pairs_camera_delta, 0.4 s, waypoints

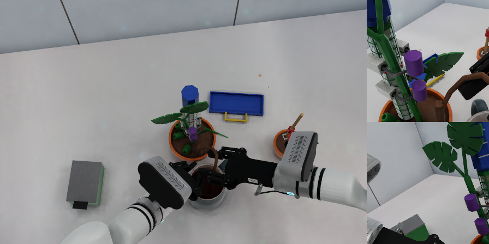R 52 82 930, -88 -13 45, 41 -69 60, 43. L 27 102 986, 49 -33 81, 71 69 -15, 17. Camera 1030, 0 -35 -94

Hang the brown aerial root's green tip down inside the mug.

R: position x=+0 y=+0 z=+0 rotation rx=+0.0 ry=+0.0 rz=+0.0 grip=+1 | L: position x=-4 y=+1 z=-9 grip=+2
